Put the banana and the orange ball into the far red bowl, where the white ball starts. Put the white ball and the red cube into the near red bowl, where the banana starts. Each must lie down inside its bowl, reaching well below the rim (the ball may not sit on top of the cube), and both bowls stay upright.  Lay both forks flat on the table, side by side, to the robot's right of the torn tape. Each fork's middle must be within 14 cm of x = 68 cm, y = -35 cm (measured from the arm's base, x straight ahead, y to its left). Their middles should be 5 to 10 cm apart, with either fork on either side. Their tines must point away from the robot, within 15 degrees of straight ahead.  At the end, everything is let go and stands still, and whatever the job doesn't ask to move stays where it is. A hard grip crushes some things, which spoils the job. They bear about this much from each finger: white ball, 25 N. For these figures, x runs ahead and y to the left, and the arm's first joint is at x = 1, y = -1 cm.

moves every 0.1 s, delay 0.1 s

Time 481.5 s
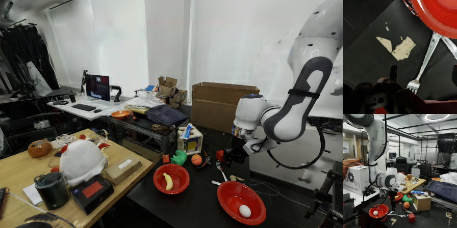C522 R578619373501600502405501469072e625459336

R495513544497502501500
R495514544497502501500
R495514544497503501500
R495514545497503501500
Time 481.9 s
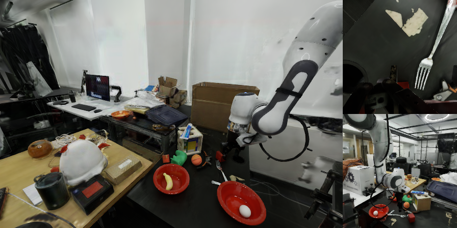C522 R579620387501600502404502473072e628463340

R494513542497502501500
R493513531497501501500
R492512526496501501500
R492512522496501501500
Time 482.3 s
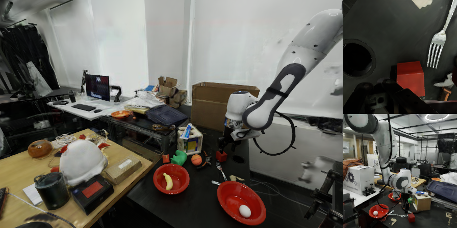C522 R580621398501600503403502476072e630467343

R492511520496501501500
R493510516496500502500
R494510513496500502500
R494510511496500502500
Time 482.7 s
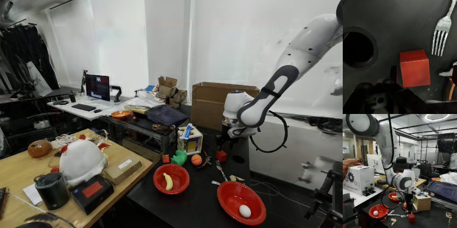C522 R580622404501600503402502478072e631471345

R494509510497501501500
R494509509497501501500
R494509508497500501500
R494509508496500501500
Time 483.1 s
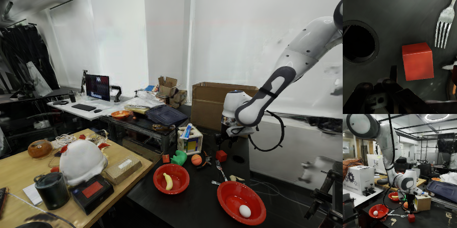C522 R580622407501600503402502480072e631473346

R494509506496500501500
R494509504496500502500
R494508501496499502500
R494508499496499502500
